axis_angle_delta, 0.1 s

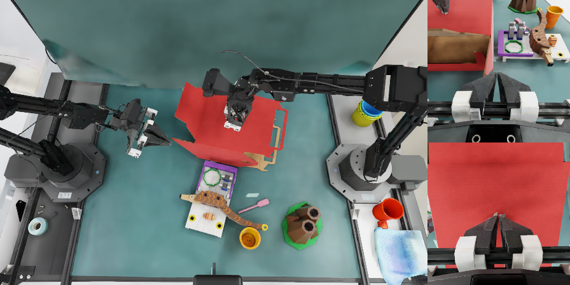R 142 -44 139, 7 27 -96, 97 -23 1, 0. L 66 154 110, -22 -88 -42, -97 25 -1, 0. Camera -304 -1 906, 42 1 -91, 0 -100 -1

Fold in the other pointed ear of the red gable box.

right position: 0.1 -0.4 -1.0; rotation: -0.97 0.20 -0.16 1.8
left position: 1.6 -1.8 -0.4; rotation: 0.59 0.74 -0.34 0.7
